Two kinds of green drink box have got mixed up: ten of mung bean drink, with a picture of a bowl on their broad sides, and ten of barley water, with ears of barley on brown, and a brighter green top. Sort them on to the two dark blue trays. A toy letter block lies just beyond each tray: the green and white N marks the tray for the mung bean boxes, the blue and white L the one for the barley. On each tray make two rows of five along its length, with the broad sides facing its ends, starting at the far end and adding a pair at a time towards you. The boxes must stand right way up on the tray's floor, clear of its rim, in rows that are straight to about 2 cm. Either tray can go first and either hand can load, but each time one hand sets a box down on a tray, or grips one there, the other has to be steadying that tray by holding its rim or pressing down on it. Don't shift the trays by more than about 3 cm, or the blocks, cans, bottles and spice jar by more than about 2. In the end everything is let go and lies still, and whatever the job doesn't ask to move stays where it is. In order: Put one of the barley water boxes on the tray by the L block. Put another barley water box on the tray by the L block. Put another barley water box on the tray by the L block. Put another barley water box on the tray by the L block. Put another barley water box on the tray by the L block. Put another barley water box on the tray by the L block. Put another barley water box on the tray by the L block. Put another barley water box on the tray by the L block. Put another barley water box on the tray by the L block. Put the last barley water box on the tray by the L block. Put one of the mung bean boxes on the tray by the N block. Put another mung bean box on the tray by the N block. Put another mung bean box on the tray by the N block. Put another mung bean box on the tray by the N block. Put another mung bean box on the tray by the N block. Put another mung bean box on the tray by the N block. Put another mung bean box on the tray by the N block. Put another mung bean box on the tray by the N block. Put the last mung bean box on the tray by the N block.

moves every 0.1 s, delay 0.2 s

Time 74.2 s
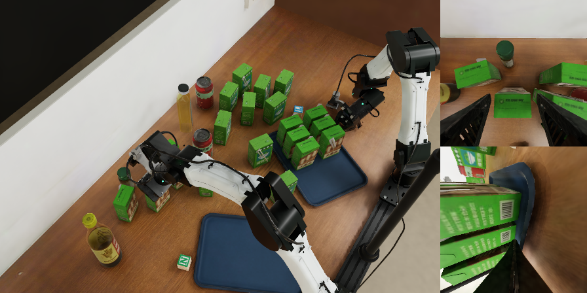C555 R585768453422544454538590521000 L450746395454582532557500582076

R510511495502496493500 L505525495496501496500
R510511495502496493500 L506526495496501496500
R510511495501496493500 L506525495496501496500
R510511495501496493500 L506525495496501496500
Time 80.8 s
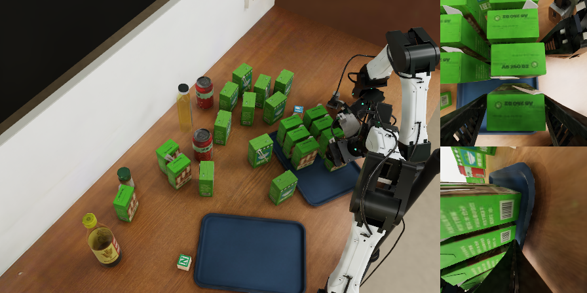C555 R585768453422544454538590521000 L587752426479587544592503539086

R510512495502496493500 L492427502510498498500
R510512495502496493500 L483432498510498497500
R510512495501496493500 L460443493508497497500
R510512495501496493500 L439451490507496498500
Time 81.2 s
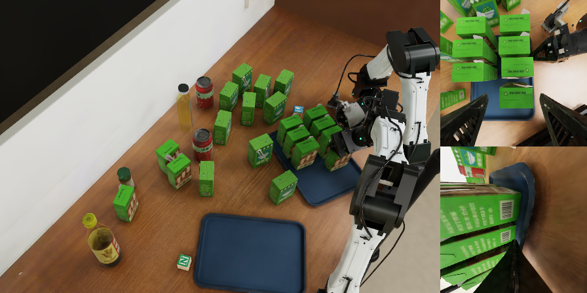C555 R585768453422544454538590521000 L587739426479586546592501539086

R510512495501496493500 L422464484504495499500
R510512495502496493500 L419474482502496500500
R510512495502496493500 L422480483501497500500
R510512495501496493500 L424481483501497500500
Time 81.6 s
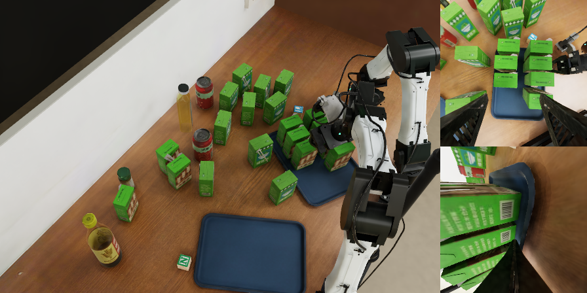C555 R585768453422544454538590521000 L563731422477586546588498547086

R510512495501496493500 L424486488501497499500
R510512495501496493500 L424491492500497499500
R510512495502496493500 L424492495500497499500
R510512495502496493500 L424493499500498499500
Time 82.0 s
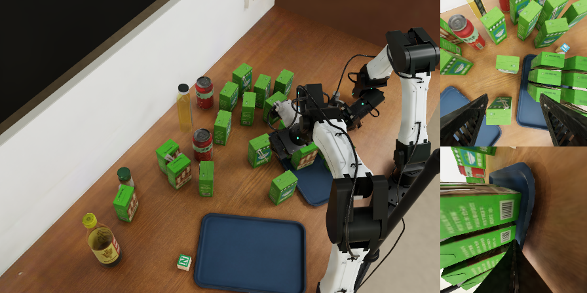C555 R585768453422544454538590521000 L535731416474588541583499555086

R510511495501496493500 L422493503500498500500
R510511495501496493500 L421492504501498500500
R510511495501496493500 L421491505501498500500
R510511495502496493500 L421490505502498500500
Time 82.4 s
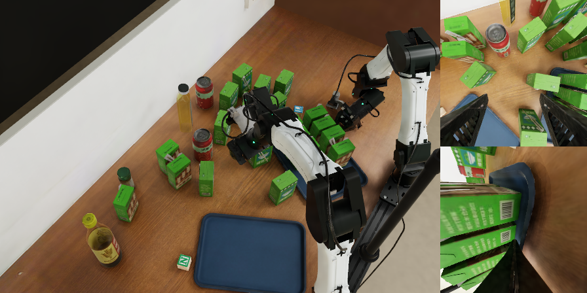C555 R585768453422544454538590521000 L507734414472589535578500562086

R510511495502496493500 L421492505502498501500
R510511495501496493500 L421493504502499501500
R510511495501496493500 L433494503502500502500
R510511495501496493500 L444495503502500503500
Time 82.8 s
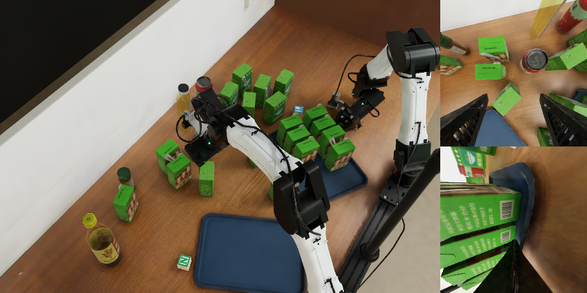C555 R585768453422544454538590521000 L480736413472591531574500567086

R510511495502496493500 L469502503502502503500
R510511495501496493500 L486509505502502502500
R510511495501496493500 L498505504502503501500
R510511495502496493500 L503504501
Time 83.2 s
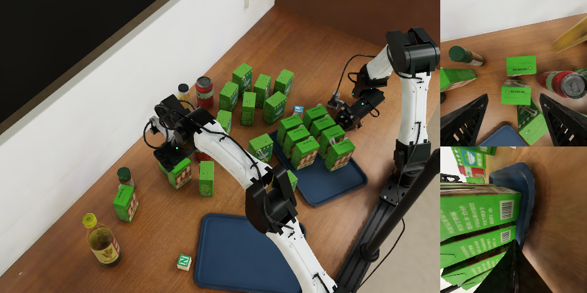C555 R585768453422544454538590521000 L464739413469590531573501569086

R510510495502496493500 L503499501
R510510495501496493500 L501494501
R510510495501496493500 L501494501
R510510495502496493500 L501493501
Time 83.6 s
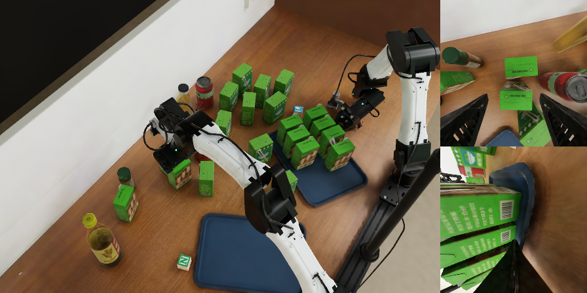C555 R585768453422544454538590521000 L465742413471591531574501568086

R510510495502496493500 L501494501
R510510495501496493500 L500494501
R510510495501496493500 L500494500
R510510495502496493500 L500494500
R510510495502496493500 L500494500
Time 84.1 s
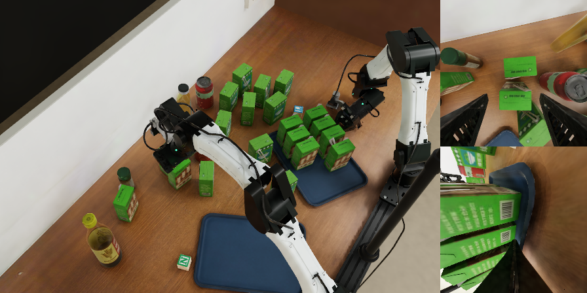C555 R585768453422544454538590521000 L465742413471591531574500567086

R510510495501496493500 L500494500
R510510495501496493500 L500494500
R510510495502496493500 L500494500
R510510495502496493500 L500494500
R510510495501496493500 L500495500
R510510495501496493500 L500495500
R510510495502496493500 L500495500
R510510495502496493500 L500495500
R510510495501496493500 L500497500
R510510495501496493500
R510510495502496493500
R510510495502496493500
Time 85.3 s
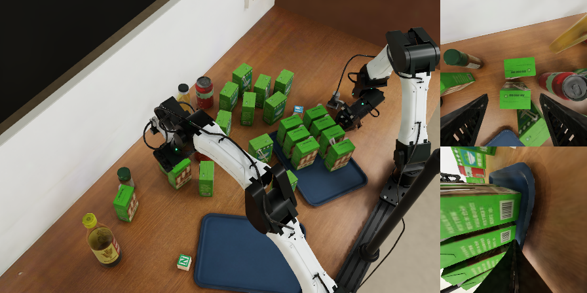C555 R585768453422544454538590521000 L465741413471590532574500567086

R510510495501496493500
R510510495501496493500 L500495500501499502500
R510510495502496493500 L501490501503500503500
R510510495502496493500 L502514501501500501500
R510510495501496493500 L502542500498500499500
R510510495501496493500 L504552498496500497500
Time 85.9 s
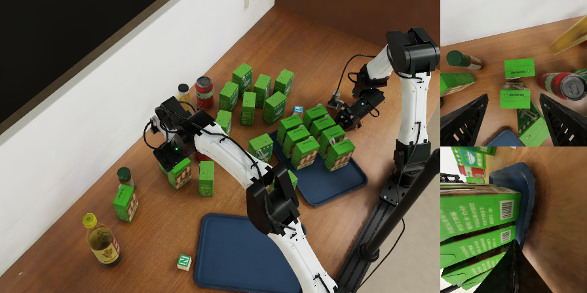C555 R585768453422544454538590521000 L464739414468588535574500567086

R510511495502496493500 L505548496494500496500
R510511495502496493500 L503531499496500497500
R510511495501496493500 L502523501497500498500
R510511495501496493500 L502523500497500498500
